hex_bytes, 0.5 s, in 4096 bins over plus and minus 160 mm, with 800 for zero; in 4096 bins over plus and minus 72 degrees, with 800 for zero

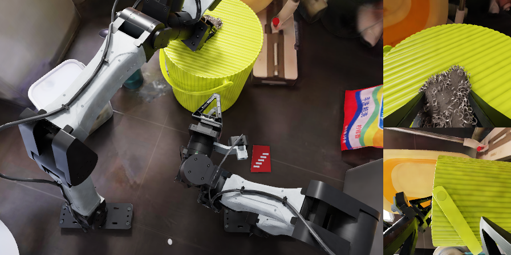R 55 593 259, 34 -2 94, 7 100 0, 73. L 33 553 457, 56 63 54, 69 0 -72, 46. Camera 835, 0 94 33, 100 0 0

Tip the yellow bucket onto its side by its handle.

79B80999D80B83E8284227FF80A7FF800800800996
